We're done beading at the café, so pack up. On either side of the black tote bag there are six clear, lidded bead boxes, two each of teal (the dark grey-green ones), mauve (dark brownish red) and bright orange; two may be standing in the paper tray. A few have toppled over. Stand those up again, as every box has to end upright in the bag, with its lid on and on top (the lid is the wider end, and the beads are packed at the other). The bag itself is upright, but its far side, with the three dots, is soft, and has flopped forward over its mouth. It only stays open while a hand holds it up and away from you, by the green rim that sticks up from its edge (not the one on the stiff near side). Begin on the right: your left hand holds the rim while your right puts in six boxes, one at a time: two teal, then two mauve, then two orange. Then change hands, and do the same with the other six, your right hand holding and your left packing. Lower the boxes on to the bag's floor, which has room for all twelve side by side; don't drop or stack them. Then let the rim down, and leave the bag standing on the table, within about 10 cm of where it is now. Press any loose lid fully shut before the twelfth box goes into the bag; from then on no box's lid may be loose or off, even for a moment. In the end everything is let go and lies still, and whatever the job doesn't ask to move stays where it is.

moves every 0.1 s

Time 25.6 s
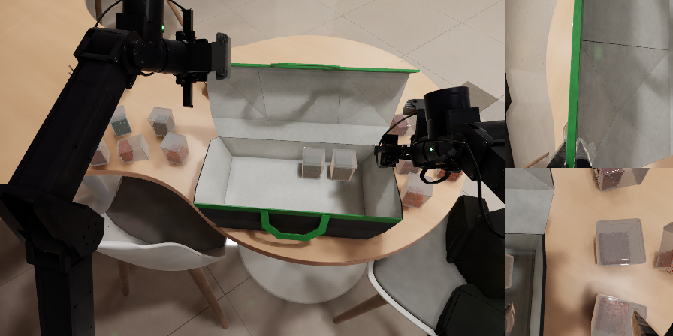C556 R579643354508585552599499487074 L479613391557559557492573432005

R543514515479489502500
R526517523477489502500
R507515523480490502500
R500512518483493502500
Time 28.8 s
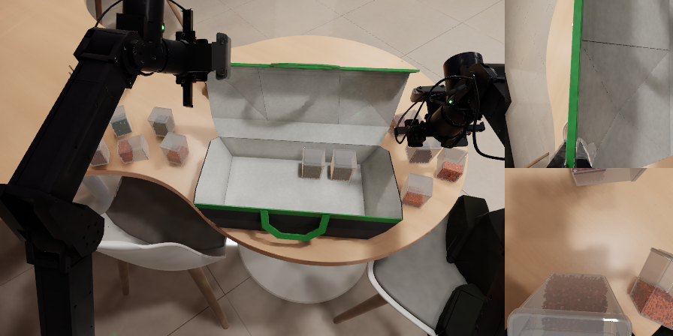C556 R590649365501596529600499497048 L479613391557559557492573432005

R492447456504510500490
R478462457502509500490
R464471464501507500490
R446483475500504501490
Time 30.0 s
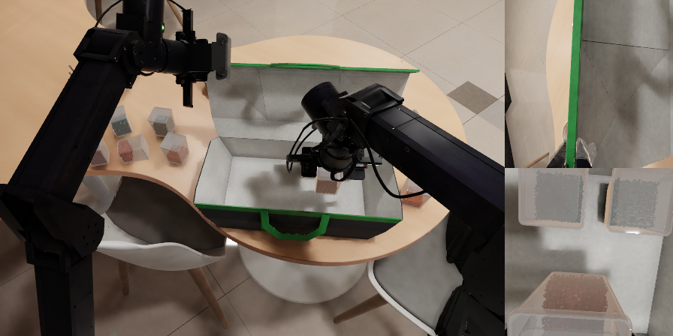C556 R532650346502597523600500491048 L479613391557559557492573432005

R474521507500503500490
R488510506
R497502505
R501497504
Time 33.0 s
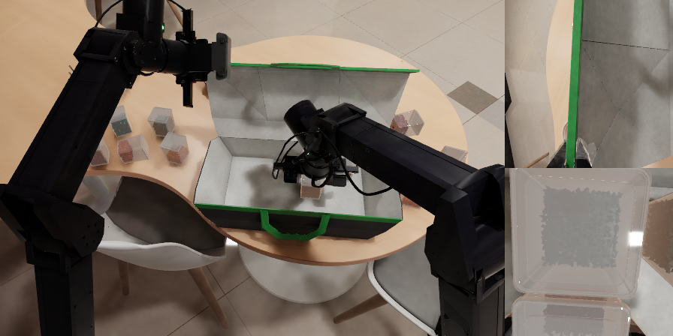C556 R528663353503598522599499489061 L479613391557559557492573432005

R505460495498500500510
R509455496496500501507
R526462499502500500512
R541471501508500498509
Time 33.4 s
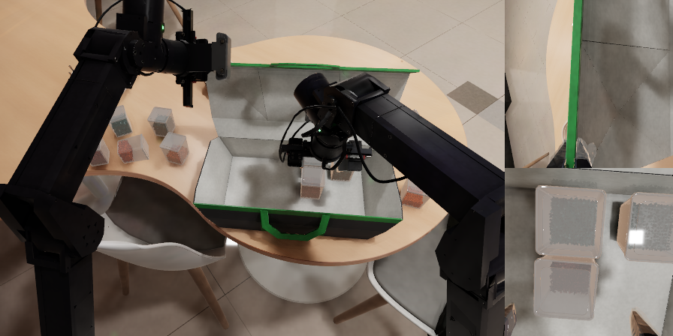C556 R534649352502597522599501489075 L479613391557559557492573432005

R556477508516499497511
R560477515522497497507
R562479518522494497506
R562479520520492497500
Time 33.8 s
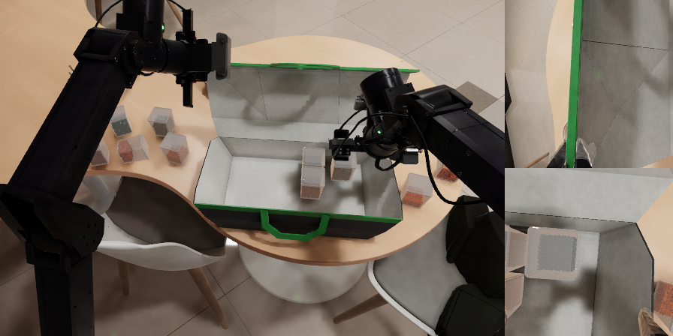C556 R558642355504590543600500492085 L479613391557559557492573432005

R559485524518490498500
R557490527518489499500
R551503534517488500500
R546512539517488500500
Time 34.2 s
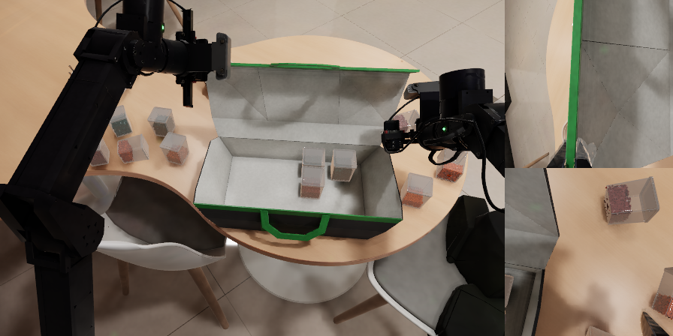C556 R581641365499580560600500502085 L479613391557559557492573432005

R538523545516488500500
R533529546515489500500
R526527544514490500500
R522524541513492501500
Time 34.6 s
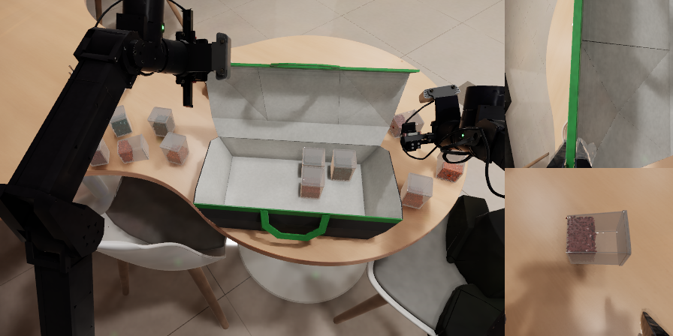C556 R594655379491571570599500513085 L479613391557559557492573432005

R514514533511494501500
R507507526509495500500
R502499516506497500500
R499496508504498500500
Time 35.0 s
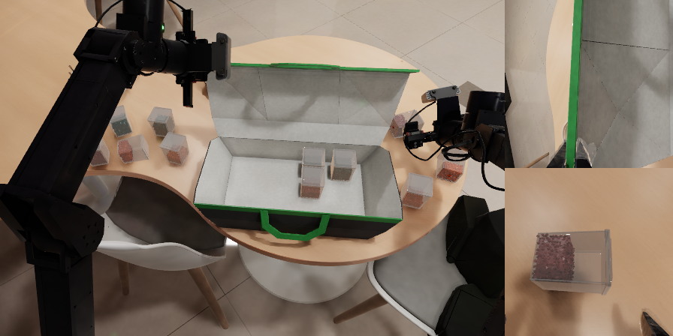C556 R598660386488566574599500516085 L479613391557559557492573432005

R498494504
R498495504
R498495504
R498495504
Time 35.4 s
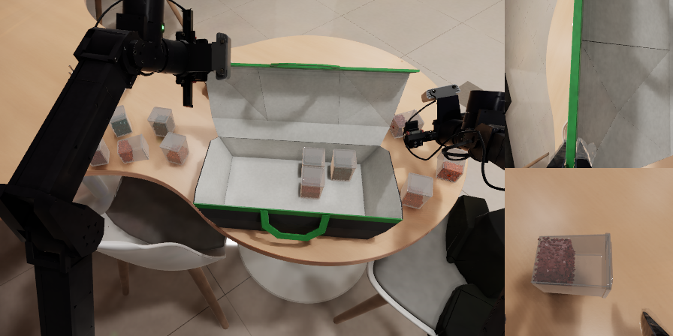C556 R598659387488565575599500517085 L479613391557559557492573432005

R499496502
R499498501
hold
hold
R497507509502500500500
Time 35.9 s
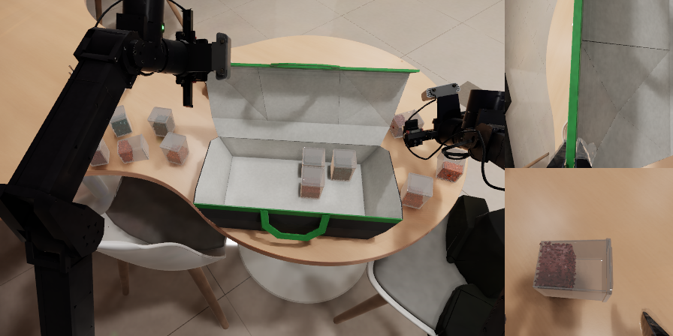C556 R597659388487564576598500517085 L479613391557559557492573432005

R494515518504501501500
R494522525504501501500
R496522527503502501500
R500517525
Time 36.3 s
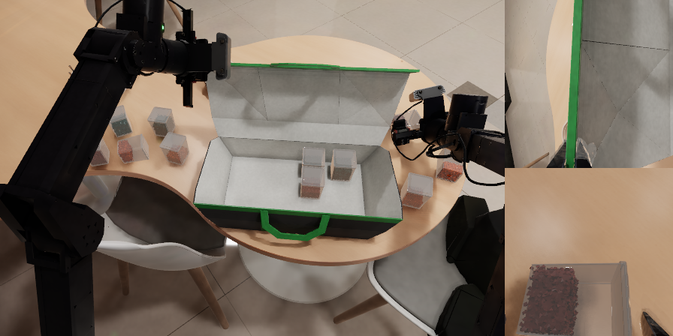C556 R594666396486561578598500518085 L479613391557559557492573432005

R500515522
R501509513500502499491
R502505506500502499491
R503501502500501500460
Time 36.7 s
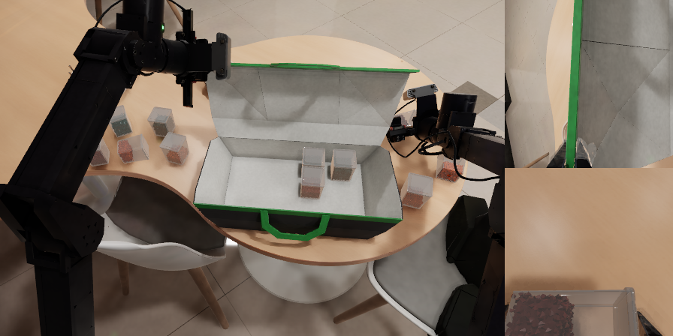C556 R594669401486560579598499518072 L479613391557559557492573432005

R503501501500501500460
R502502500499501500469
R502502500499501500469
R502502500499501500469
